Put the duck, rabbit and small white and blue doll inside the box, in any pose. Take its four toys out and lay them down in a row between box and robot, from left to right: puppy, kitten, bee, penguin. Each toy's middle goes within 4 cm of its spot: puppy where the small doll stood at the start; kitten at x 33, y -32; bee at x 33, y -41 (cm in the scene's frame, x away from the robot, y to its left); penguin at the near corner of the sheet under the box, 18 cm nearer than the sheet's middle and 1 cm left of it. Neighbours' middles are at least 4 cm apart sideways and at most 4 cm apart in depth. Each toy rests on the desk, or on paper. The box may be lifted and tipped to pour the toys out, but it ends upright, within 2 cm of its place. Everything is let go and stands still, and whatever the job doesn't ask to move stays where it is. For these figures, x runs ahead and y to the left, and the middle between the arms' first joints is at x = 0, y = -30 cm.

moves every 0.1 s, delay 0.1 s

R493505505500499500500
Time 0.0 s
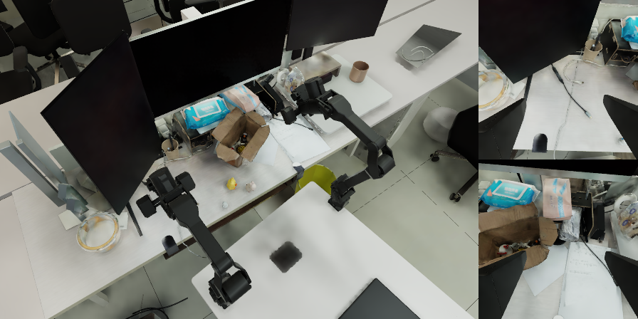C556 R552735471453564561578498562087 L434738378455566560579498561085

R475518519500496498500
R453536532499493497500
R439553538499490496500
R438561534499490496500
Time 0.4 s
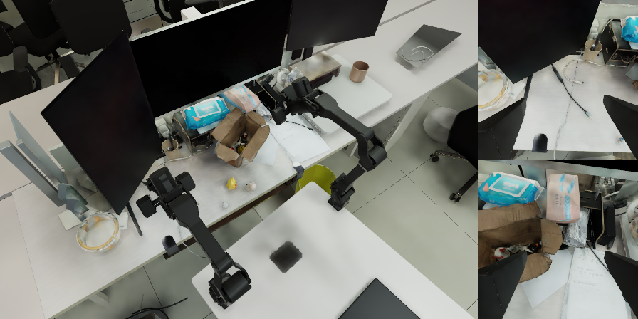C556 R536748482451566557573496568086 L434738378455566560579498561085

R448558525500491496500
R466540514500494498500
R486517506
R497503501
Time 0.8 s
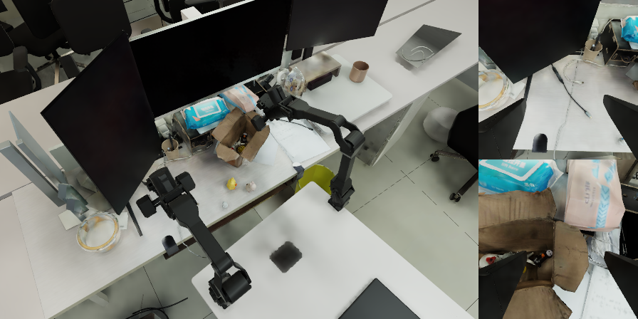C556 R522765488449568552566493575086 L434738378455566560579498561085

hold
hold
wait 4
R498505502500500499462
R495510504501500499462
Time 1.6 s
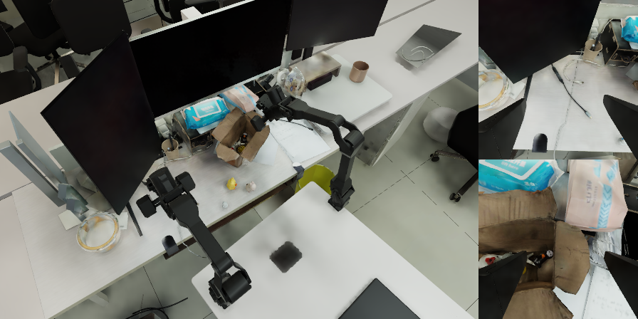C556 R521766488449569552566493575072 L434739378455566560579498561085

R494512505501501499476
R495512504501501499500
R495512504501501498510
R494512505
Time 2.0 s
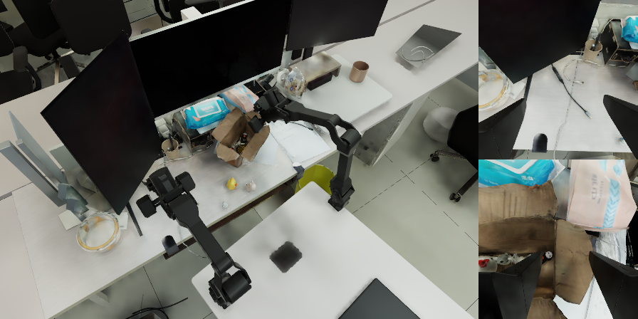C556 R519770490450569553566491574049 L434739378455566560579498561085

R494510505502500499500
R495508504
R497508503502500499500
R497508503
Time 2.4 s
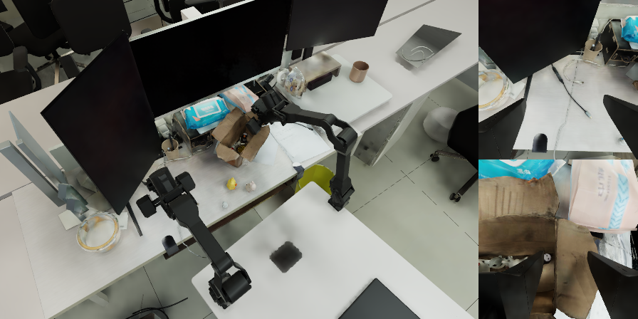C556 R517774492451568554566488574048 L434739378455566560579498561085

R496507503501500499500
R496506503
R497505502501500499500
R498506502
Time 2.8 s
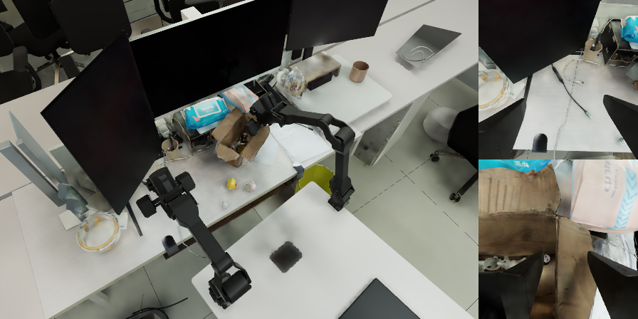C556 R516776493452568555566487574048 L434739378455566560579498561085

R498505502
R498504502501500499500
R498504502
R497504502
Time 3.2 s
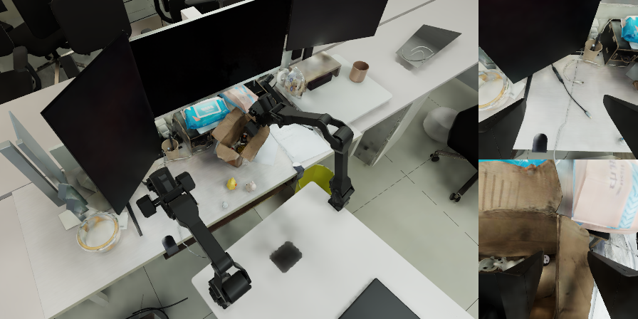C556 R516778493453568556566485574048 L434739378455566560579498561085

R498503502
R498504502
R498504502501500499500
R498505502
